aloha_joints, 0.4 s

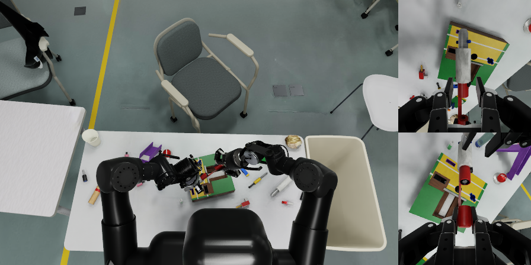R joints 108 -16 -38 79 46 11 -29, 373 -29 256, 6 44 -90, 65 67 37, 22. L joints -124 9 35 -100 39 -33 15, 315 64 250, 17 -16 -97, 82 57 5, 36. Camera 28 29 1372, 41 3 -91, 6 -100 0
[-2.165, 0.161, 0.603, -1.747, 0.688, -0.579, 0.257, 0.41, 1.891, -0.278, -0.669, 1.383, 0.804, 0.189, -0.507, 0.25]

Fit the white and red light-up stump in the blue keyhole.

[-2.184, 0.409, 0.635, -1.887, 0.850, -0.627, 0.200, 0.41, 1.900, -0.234, -0.731, 1.319, 0.690, 0.363, -0.438, 0.00]
